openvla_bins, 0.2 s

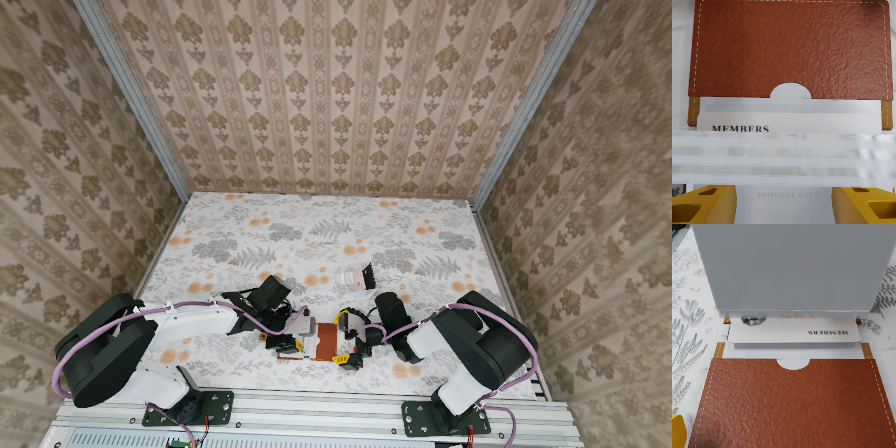R 4 313 800, -91 25 34, 3 -76 64, 92. L -101 307 807, 54 55 64, 0 76 -65, 42. Camera 837, 1 -65 -76

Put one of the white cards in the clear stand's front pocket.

119 129 128 127 128 128 255 128 127 128 126 147 112 112
